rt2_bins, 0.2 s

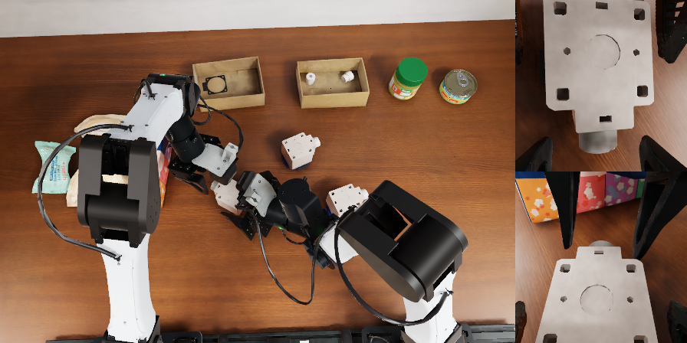R 298 81 43, 45 79 -42, 87 -50 -1, 86. L 334 135 47, -38 -29 -88, -83 53 18, 52. Camera 19 37 900, 36 0 -93, -3 -100 -1

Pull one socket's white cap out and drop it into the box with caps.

0 128 128 127 128 128 128 30 128 128 127 128 128 128 117
